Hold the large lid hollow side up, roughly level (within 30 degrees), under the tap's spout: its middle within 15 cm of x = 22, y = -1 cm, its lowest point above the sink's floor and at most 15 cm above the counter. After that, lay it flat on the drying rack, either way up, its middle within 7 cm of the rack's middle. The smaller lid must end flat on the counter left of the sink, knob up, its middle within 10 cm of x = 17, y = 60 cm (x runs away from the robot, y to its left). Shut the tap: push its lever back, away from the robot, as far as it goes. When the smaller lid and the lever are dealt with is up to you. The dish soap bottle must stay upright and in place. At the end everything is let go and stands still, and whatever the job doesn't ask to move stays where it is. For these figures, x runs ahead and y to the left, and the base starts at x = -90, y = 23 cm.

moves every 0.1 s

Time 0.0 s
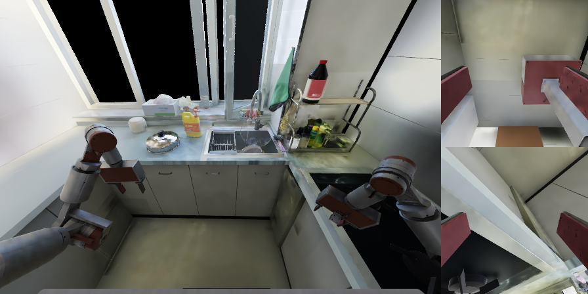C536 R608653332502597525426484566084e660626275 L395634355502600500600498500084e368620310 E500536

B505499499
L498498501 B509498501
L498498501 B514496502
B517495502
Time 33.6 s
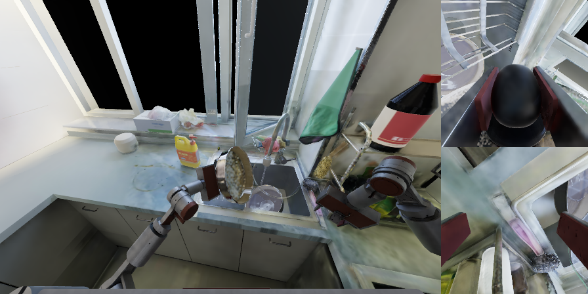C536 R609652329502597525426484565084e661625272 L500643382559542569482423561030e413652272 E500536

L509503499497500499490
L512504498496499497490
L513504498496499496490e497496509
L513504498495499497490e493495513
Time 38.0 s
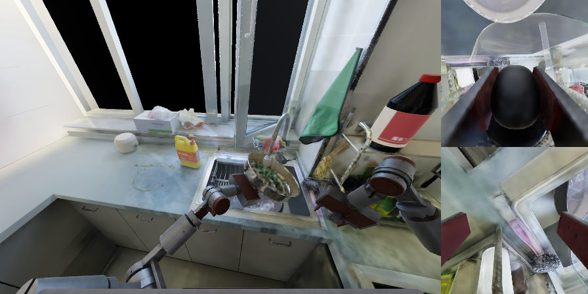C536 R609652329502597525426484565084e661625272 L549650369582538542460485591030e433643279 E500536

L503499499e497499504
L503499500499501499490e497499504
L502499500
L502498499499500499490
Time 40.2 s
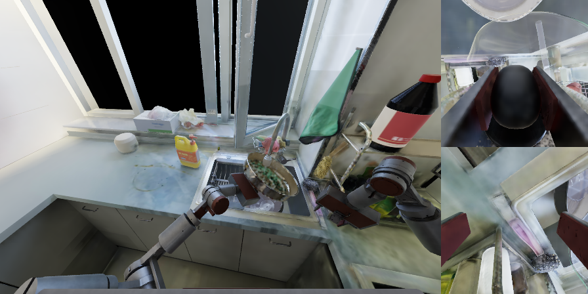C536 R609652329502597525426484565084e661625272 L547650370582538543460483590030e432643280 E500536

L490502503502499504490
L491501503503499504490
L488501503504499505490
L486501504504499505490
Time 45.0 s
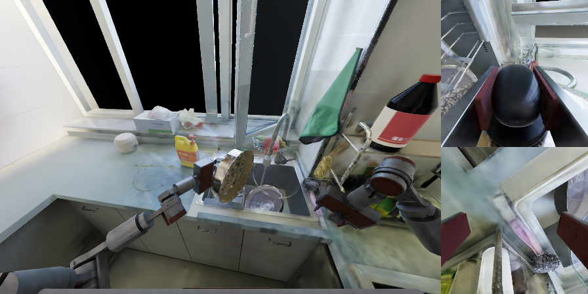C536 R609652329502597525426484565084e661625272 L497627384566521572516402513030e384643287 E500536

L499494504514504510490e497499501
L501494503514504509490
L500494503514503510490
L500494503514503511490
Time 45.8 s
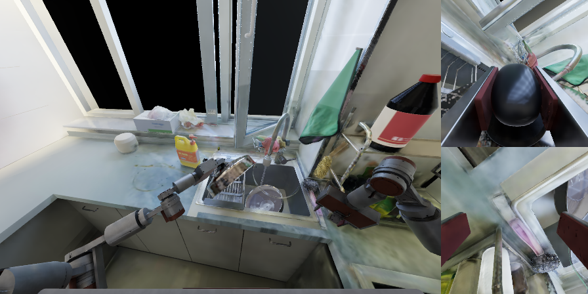C536 R609652329502597525426484565084e661625272 L498622387570510571544416468030e380640290 E500536

L501497504514503511490
L502501506514503511490e501499502
L504503507514503511490e505501501
L505507508512501510490
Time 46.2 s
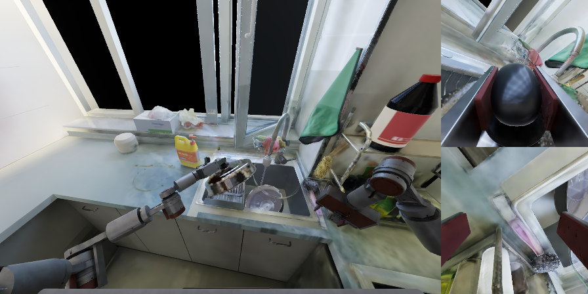C536 R609652329502597525426484565084e661625272 L499622390572507570556434449030e379638292 E500536

L506509508512501510490
L504506505508501507490
L503506506507500507490
L505508508510500509490
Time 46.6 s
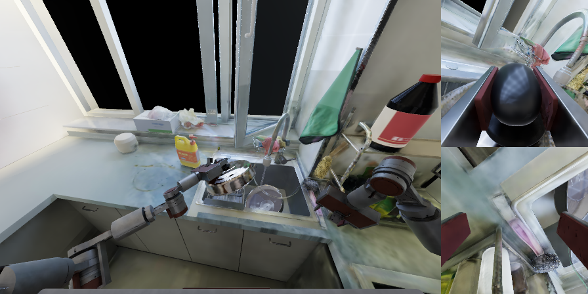C536 R609652329502597525426484565084e661625272 L501626393571506570563450440030e381638293 E500536

L505507506508501507490
L505507506508501507490
L505509508511500509490e512505497
L504507506508500508490e511505497
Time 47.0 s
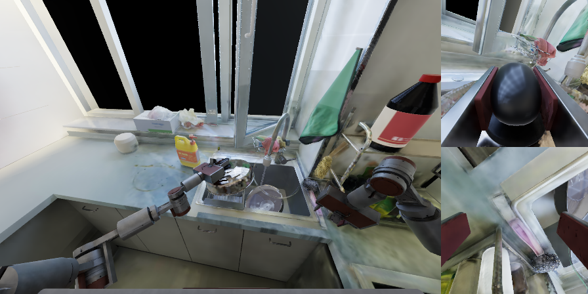C536 R609652329502597525426484565084e661625272 L503629396571505570567467434030e385639292 E500536

L504508505507501507490
L505509507509501508490
L504508506508500507490
L504508505506500505490
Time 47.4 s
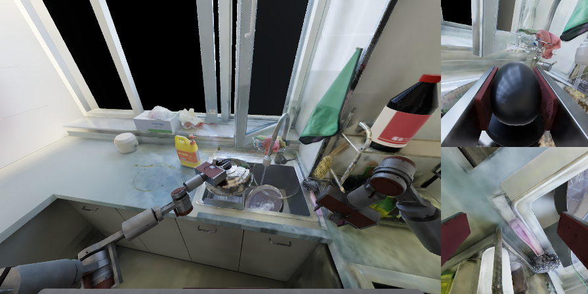C536 R609652329502597525426484565084e661625272 L505632398572504570569482430030e389641291 E500536

L504509505506501505490
L503510504505501505490
L502507503504500504490
L502506502503500503490
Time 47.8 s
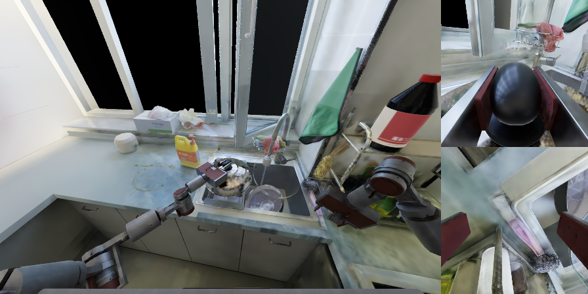C536 R609652329502597525426484565084e661625272 L506635400572504569569492428030e393642290 E500536

L502507502
L501507503502500502490
L501507502502500502490
L501506501502500501490
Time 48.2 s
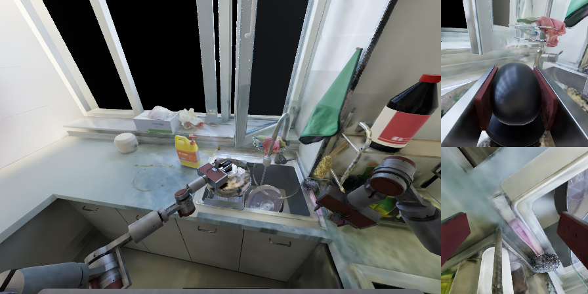C536 R609652329502597525426484565084e661625272 L507638401572504569569496428030e395643289 E500536

L501505501
L501505501
L500504501500500501490
L500504500
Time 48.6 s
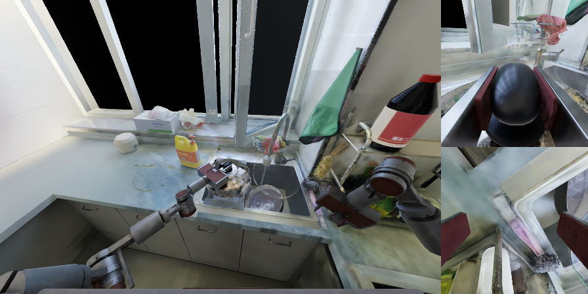C536 R609652329502597525426484565084e661625272 L507640401572504569570497428030e397644288 E500536

L500504501
L500504501501500501490
L500503501
L500503500
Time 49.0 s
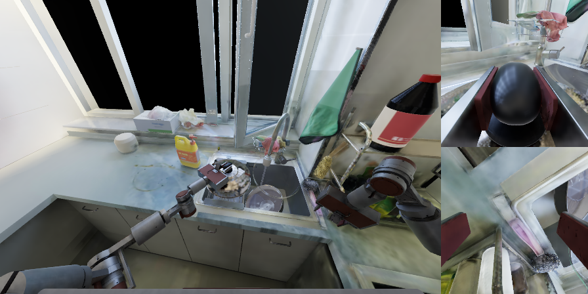C536 R609652329502597525426484565084e661625272 L507641402572504569569498428030e398644287 E500536

L500503500
L500503500
hold
L500502500
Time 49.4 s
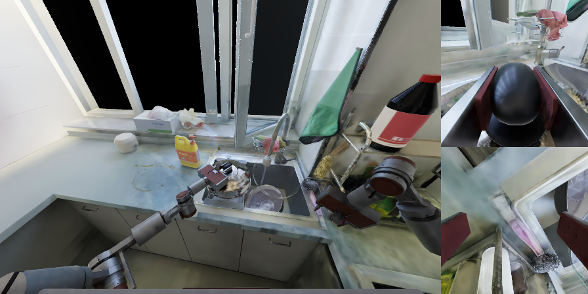C536 R609652329502597525426484565084e661625272 L507642401572504569569498428030e399645286 E500536

L500503501
L500503500
L500502500
L500503500
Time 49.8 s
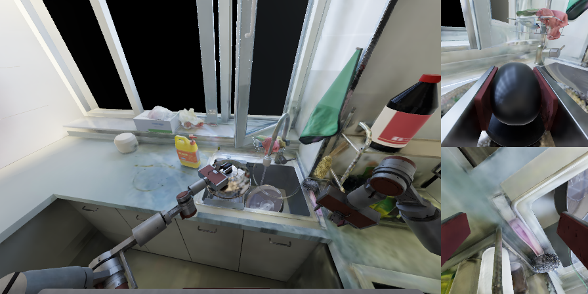C536 R609652329502597525426484565084e661625272 L507643402572504569569499428030e400645286 E500536

L500503500
L500503500
L500503501
L499502500
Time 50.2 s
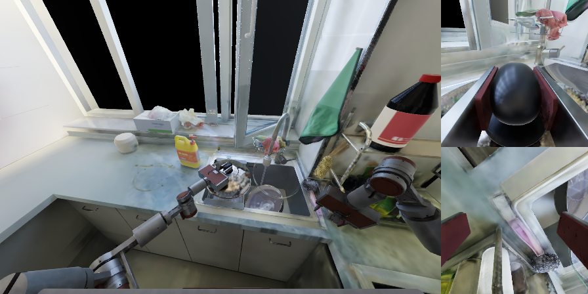C536 R609652329502597525426484565084e661625272 L507642402572503569569499428030e401645285 E500536

hold
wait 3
L498500501
L497498502
L497498502
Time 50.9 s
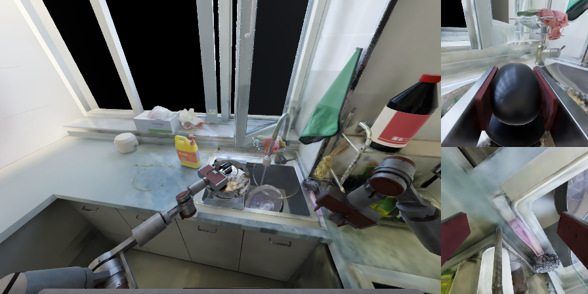C536 R609652329502597525426484565084e661625272 L506643402572503569569499428030e400645286 E500536

L497500501
L497500501
L497500501
L498500501
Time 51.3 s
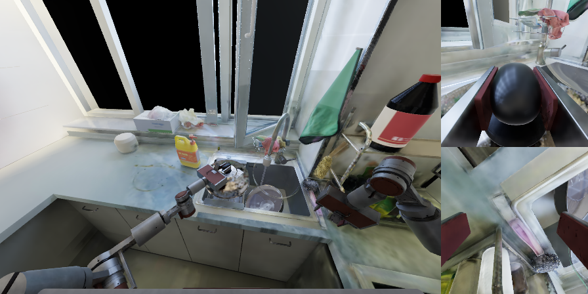C536 R609652329502597525426484565084e661625272 L505643402572504569569499428030e399645286 E500536

L498500501
L498500502
L498500502
L498500501
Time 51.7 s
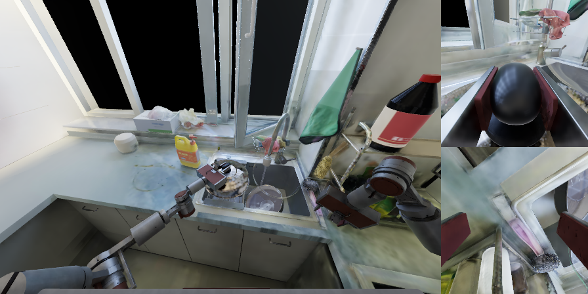C536 R609652329502597525426484565084e661625272 L505643403572504569569499428030e398645286 E500536

L497501501
L498502501
L498501501
hold
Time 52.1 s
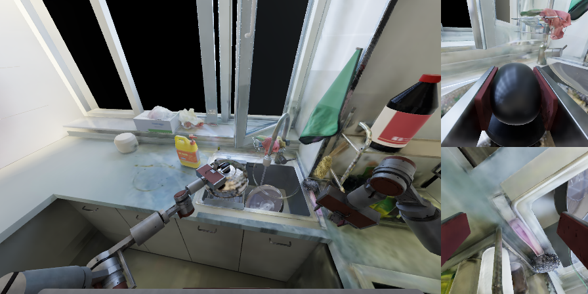C536 R609652329502597525426484565084e661625272 L504643403572503569569499428030e398645286 E500536

hold
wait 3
L500501500501500500533
L501501500501500500533
L501500500500500501523
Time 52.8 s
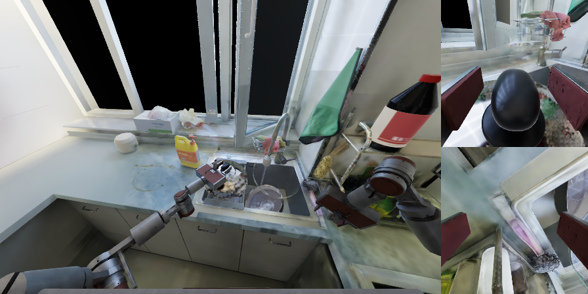C536 R609652329502597525426484565084e661625272 L504643403572503569569499428061e399645286 E500536

hold
hold
hold
hold
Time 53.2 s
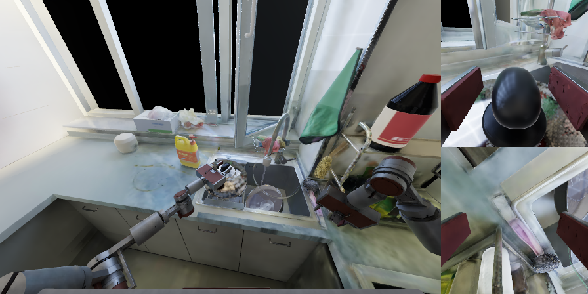C536 R609652329502597525426484565084e661625272 L504643403572503569569499428062e398645286 E500536

L497500498
L496499496
L493498493
L491498491
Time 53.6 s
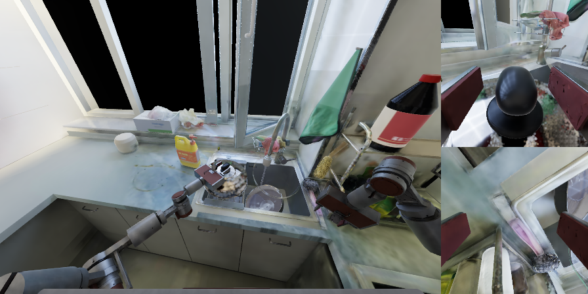C536 R609652329502597525426484565084e661625272 L502642402572503569569500428062e395645286 E500536

L491498491
L491498491
L490498491
L491497491
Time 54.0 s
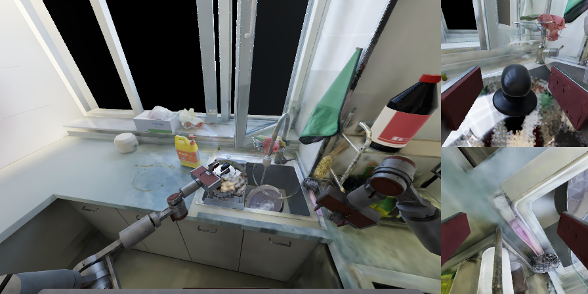C536 R609652329502597525426484565084e661625272 L498641397572503569569500428062e388645284 E500536

L491497491
L492498492
L493498492499502500500
L492496491499503500500
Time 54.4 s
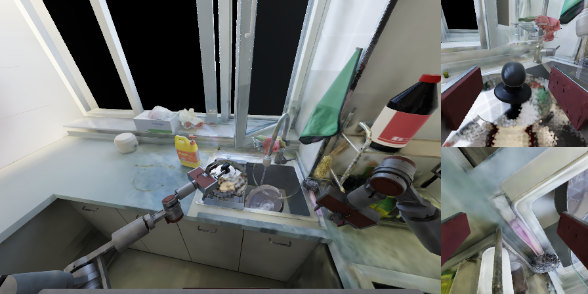C536 R609652329502597525426484565084e661625272 L495640394573504568568499427062e382645283 E500536

L491494491499502501500
L492494491499502500500
L492494491500503500500
L494498494
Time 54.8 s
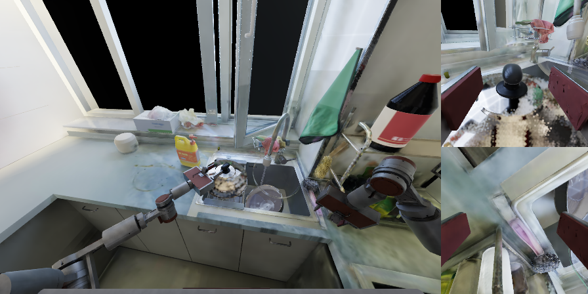C536 R609652329502597525426484565084e661625272 L490637390575505566566499425062e373641285 E500536

L495496494499502501500
L495493492498504501500
L494492491498505501500
L492492491499504501500
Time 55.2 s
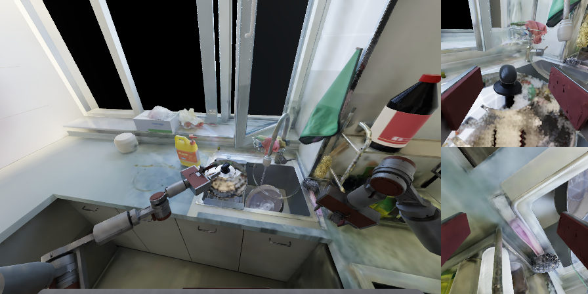C536 R609652329502597525426484565084e661625272 L488634387579507561561497421062e365635289 E500536

L493492491499504500500
L494494493498504500500
L494493493498504501500
L494491492499505501500
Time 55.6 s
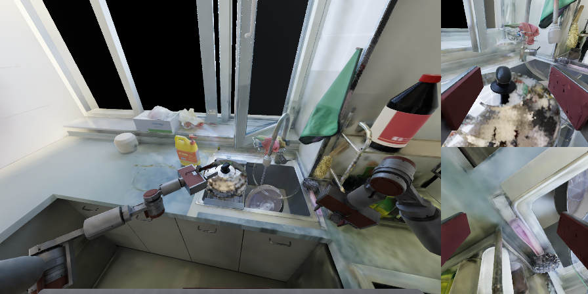C536 R609652329502597525426484565084e661625272 L486631383583509556556495417062e357629292 E500536

L494491492499505501500
L494491492498505500500
L494491491498505500500
L495491491498505501500
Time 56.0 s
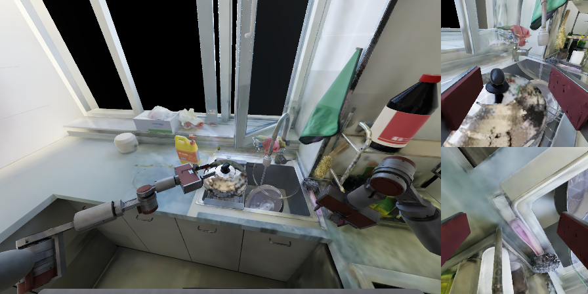C536 R609652329502597525426484565084e661625272 L483627379587510549549493413062e350621294 E500536

L497495495499503501500
L496494495499503501500
L495492492498505500500
L494491492498505500500
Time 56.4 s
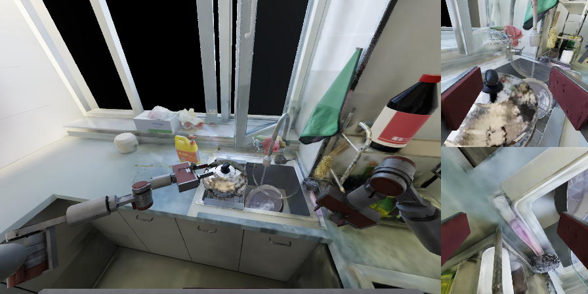C536 R609652329502597525426484565084e661625272 L482624376590512543544491411062e346614297 E500536

L494491492498505501500
L494491491499506501500
L493491491499505501500
L496495495499503500500
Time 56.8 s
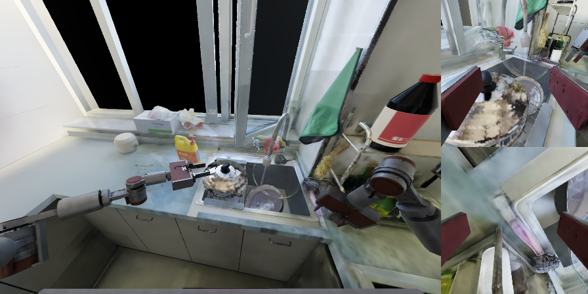C536 R609652329502597525426484565084e661625272 L479620372593513536537490408062e341607298 E500536

L496494495499503500500
L495492492498505501500
L494491492498505501500e495493500
L494491492498505500500e496499497
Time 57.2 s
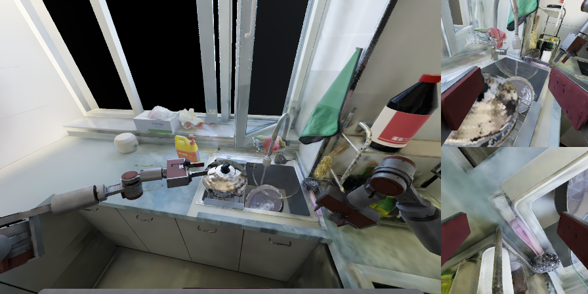C536 R609652329502597525426484565084e661625272 L478616369595514529531486406062e339603299 E500536

L494493491499505501500
L495494493498504501500
L495492494499505501500e498499498
L494491491498505500500e499502497
